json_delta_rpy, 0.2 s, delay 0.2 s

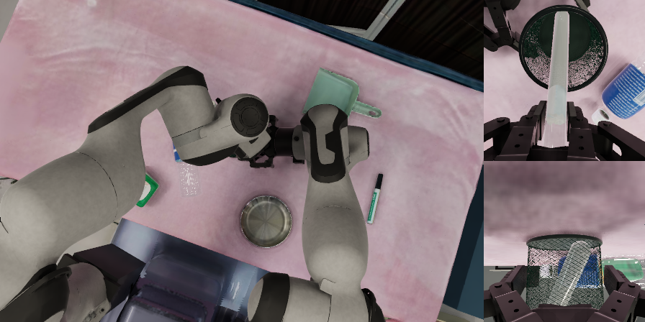R 552 74 39, -37 83 -42, -91 -41 1, 77. L 563 135 136, 8 26 -96, -95 30 0, 19. Camera 391 -17 1154, 10 6 -99, 49 -87 0

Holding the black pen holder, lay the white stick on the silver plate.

{"right": {"grip": 0.65}, "left": {"position": {"x": 0.1, "y": 0.1, "z": 2.1}, "grip": 0.00}}
